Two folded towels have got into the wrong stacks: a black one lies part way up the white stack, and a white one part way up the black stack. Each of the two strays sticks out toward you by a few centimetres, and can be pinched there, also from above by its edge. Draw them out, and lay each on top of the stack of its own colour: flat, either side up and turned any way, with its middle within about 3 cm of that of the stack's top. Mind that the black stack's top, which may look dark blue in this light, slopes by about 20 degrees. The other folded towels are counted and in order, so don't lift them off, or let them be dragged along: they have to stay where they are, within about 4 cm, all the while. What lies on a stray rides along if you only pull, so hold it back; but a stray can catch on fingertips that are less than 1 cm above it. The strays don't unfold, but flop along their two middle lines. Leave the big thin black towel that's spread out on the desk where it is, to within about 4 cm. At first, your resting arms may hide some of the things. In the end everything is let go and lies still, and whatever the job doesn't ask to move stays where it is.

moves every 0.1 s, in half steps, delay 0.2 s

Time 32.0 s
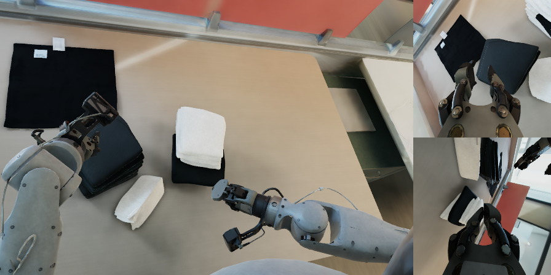C557 R563673309425552540452415520000e677607257 L481671335517564575583532454026e472653213

R535494539498506494500 L506506472505508508508
R543500547495508492500 L510504465511514511508
R554498564495510488500 L515510455511516513505
R533496540497506492500 L508510468505510508500
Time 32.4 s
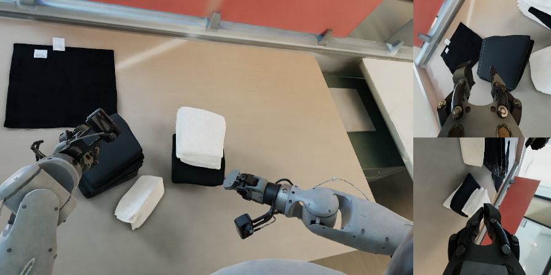C557 R571672316430558541448419526000e679602256 L482671329519559578576541450034e468651203

R533494542496506494500 L510508471507510509508
R543500549493506491500 L512506465511514513508
R552496566495508490500 L515512453511516513505
R533496542496506494500 L510510469506510506500
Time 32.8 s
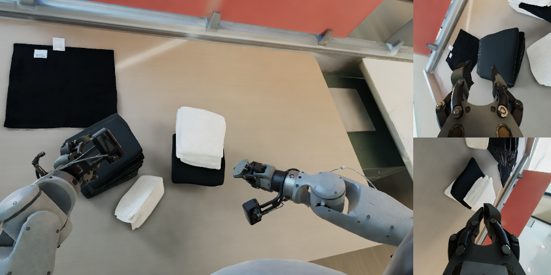C557 R579672325435564541444423532000e679601256 L484671323522555581568551447041e464648194

R529496542496506494500 L510510469505512508507
R539500549493508491500 L512504465511516511507
R546494563495510492500 L513510455511516513505
R527494540496506496500 L508510468505510508500
